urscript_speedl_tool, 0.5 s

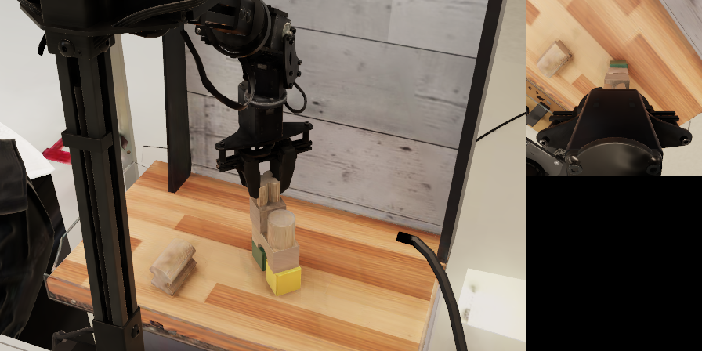R 2 426 564, -1 100 -1, 92 1 40, 24. Camera 541, 0 60 80, 100 0 0

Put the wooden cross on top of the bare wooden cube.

speedl(in_tool([0.001, 0.001, 0.002, 0.00, 0.00, 0.00]), a=5)
rq_move(199)
